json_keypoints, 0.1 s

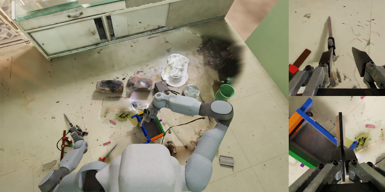R 386 -9 313, -13 32 -94, 37 89 25, 5. L 374 616 86, 65 49 -58, 56 -82 -7, 36. Camera 46 15 1509, 41 -2 -91, 0 -100 2
{"right": {"points": [401.3, -47.0, 425.5, 381.3, -19.8, 309.6, 390.6, 2.6, 316.0]}, "left": {"points": [296.3, 557.1, 155.4, 389.6, 593.4, 83.6, 358.2, 639.3, 87.6]}}

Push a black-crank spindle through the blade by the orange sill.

{"right": {"points": [401.3, -47.0, 425.4, 382.2, -17.6, 310.2, 389.5, 0.3, 315.3]}, "left": {"points": [301.0, 567.6, 155.6, 392.3, 605.4, 82.0, 359.1, 650.3, 85.0]}}
